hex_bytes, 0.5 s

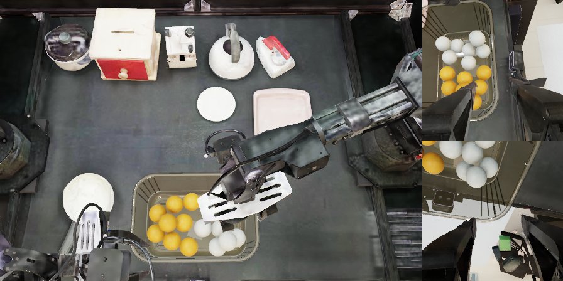R 71 677 101, 7 98 -19, 95 -1 30, 48. L -106 643 31, 70 71 8, 2 9 -100, 35. Camera 867, 1 93 35, 100 -1 0

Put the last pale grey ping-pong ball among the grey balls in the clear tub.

done
